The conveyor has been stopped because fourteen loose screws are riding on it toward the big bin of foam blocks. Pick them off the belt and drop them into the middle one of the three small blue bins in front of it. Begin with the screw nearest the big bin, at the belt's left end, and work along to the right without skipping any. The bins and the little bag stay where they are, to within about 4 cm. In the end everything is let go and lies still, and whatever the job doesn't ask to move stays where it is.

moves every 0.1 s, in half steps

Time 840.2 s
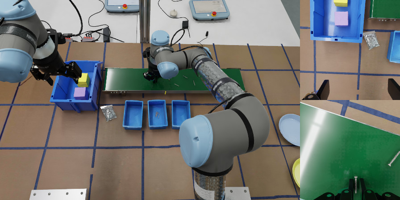C563 R512729397500600500595500533013 L425656345501600501600499508088

R500500500498500500487
R500500500498500500487
R500500500498498500487
hold
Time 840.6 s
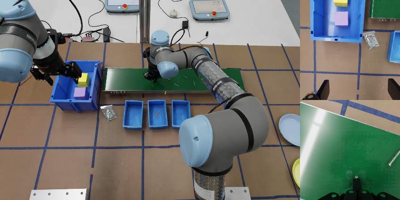C563 R512729397500600500595500533002 L425656345501600501600499508088

R500452490
R501406480
R500406482
R500418488
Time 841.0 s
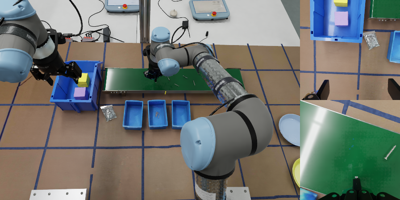C563 R513723395500600499594500533001 L425656345501600501600499508088

R500448492
R498470496
R498482498
R498486500
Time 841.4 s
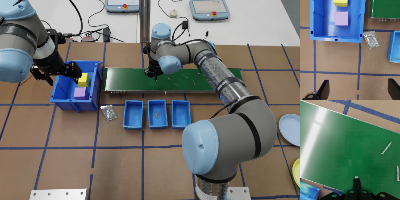C563 R513719394500600499594500533001 L425656345501600501600499508088

R498490500
R498490500
R498490500
R498492500
R498492500
R498492502
R498494502
R498494502
R498496502
R498496500
hold
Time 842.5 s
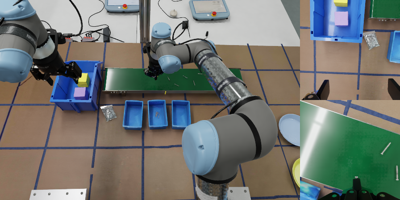C563 R513718394500600499594500533001 L425656345501600501600499508088

hold
R498500490502502500499
R499510464502508500499
R500526426502518500499
R503544382500530500499
R508558342500538500499
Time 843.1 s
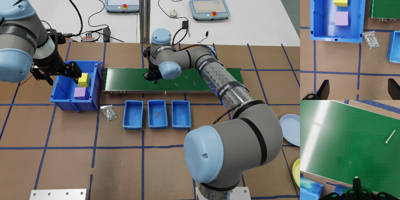C563 R513721387500600500596500527001 L425656345501600501600499508088

R513568314500544500499
R517572302500544500499
R519568314500540500499
R518554350500532500499
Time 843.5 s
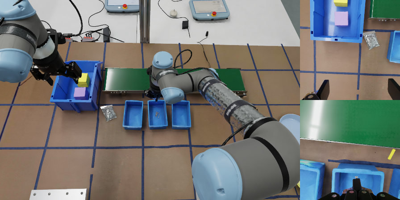C563 R514728367500600500599500512001 L425656345501600501600499508088

R515536398500522500499
R510522438500514500499
R505512468500508500499
R502506484
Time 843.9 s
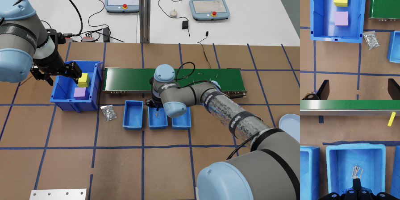C563 R515732355500600499600500503001 L425656345501600501600499508088

R502502492
hold
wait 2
R500512500
R500524500
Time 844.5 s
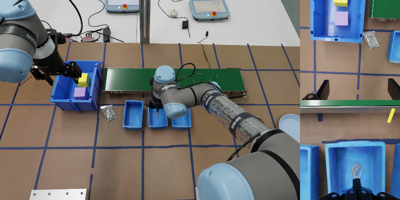C563 R516732354500600500600500502001 L425656345501600501600499508088

R500536502
R500546500
R500546500
R500540500500500500519
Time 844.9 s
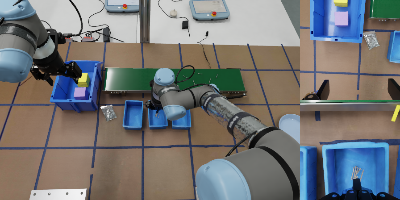C563 R516737355500600500600500502001 L425656345501600501600499508088

R500532500500500500519
R500480500500498500519
R500430500500498500519
R503390526500498500507
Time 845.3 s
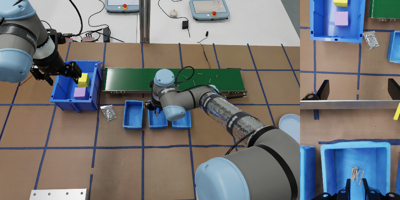C563 R516736354500600500600500502020 L425656345501600501600499508088

R506360556
R507386554
R507420544
R505452526
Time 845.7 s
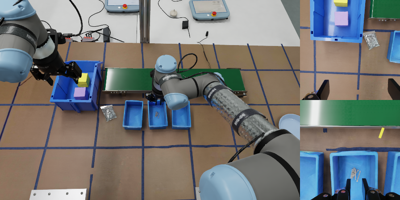C563 R516723360500600500600500503020 L425656345501600501600499508088

R504476514
R502488508
R502494504
R500496502
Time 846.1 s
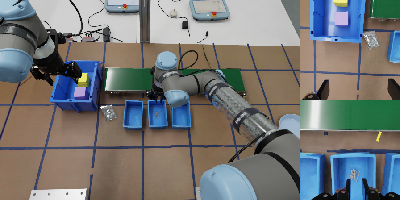C563 R516720361500600500600500503020 L425656345501600501600499508088

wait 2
R500498516500504500500
R500500556500510500500
R503502612500520500500
R509512670498530500500
R518522719498538500500
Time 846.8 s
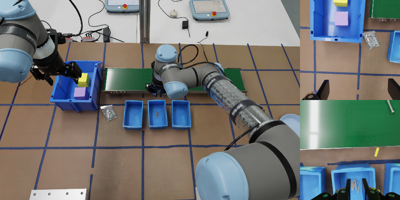C563 R516720372500600500600500496020 L425656345501600501600499508088

R528532743498544500500
R535542743500544500500
R538546717500540500500
R536542667500532498500
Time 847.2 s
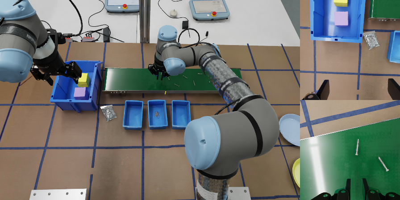C563 R520723401500600500598500478020 L425656345501600501600499508088

R527532611500522498500
R518522565500514498500
R511516534498508500500
R506510516
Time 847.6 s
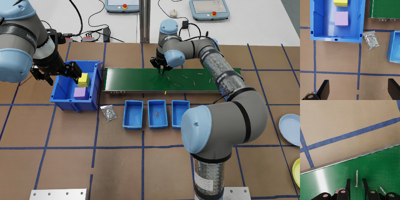C563 R522726411500600500596500471020 L425656345501600501600499508088

R504508508
R502506504
R502506502
R502504500
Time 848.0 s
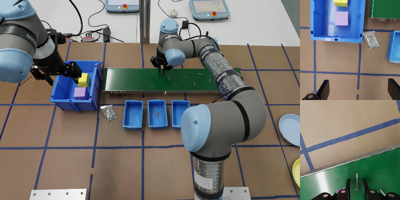C563 R522727412500600500596500471020 L425656345501600501600499508088

hold
hold
hold
R500502500502500500493
R500504500502500500493
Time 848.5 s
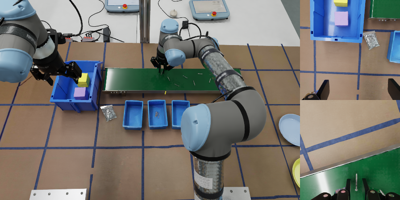C563 R522727412500600499596500471020 L425656345501600501600499508088

R500506500502500500493
R500506500
R500506500
R500506498500502500500
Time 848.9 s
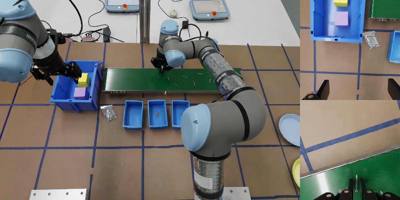C563 R522728412500600500596500471013 L425656345501600501600499508088

R500506498
R502508498
R502508500
R502510500
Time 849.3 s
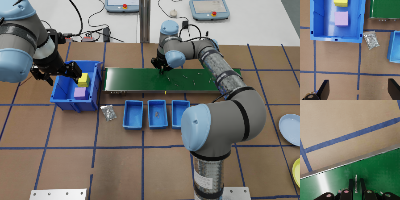C563 R523728412500600500595500470013 L425656345501600501600499508088

R500508500500502500500
R500506500
R500504500
hold
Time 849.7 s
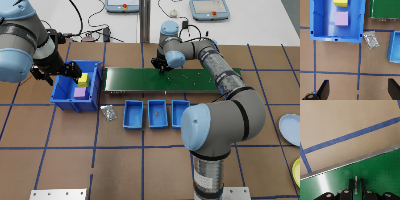C563 R523729412500600500595500469013 L425656345501600501600499508088

hold
hold
R500502498500500498486
R500502498500498498486
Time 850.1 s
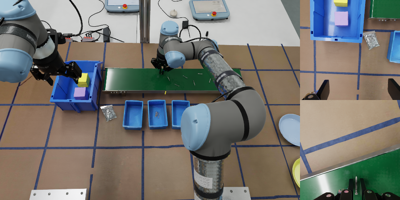C563 R523729412500600500595500469013 L425656345501600501600499508088

R500502498500498498486
hold
R496456488
R495410478
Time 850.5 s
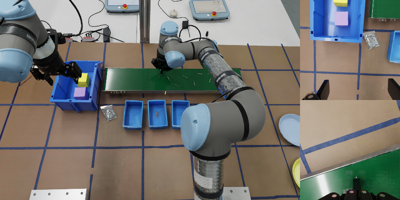C563 R523729411500600500595500469001 L425656345501600501600499508088

R497412478
R496420486
R498448492
R498470496
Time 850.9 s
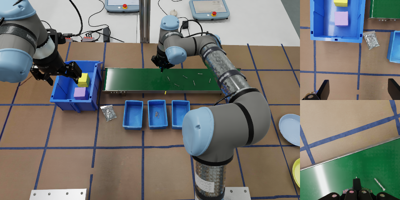C563 R523720409500600499595499470001 L425656345501600501600499508088

R498482498
R498486500
R498490500
R500490500
R500490500
R500490500
R500492500
R500492500
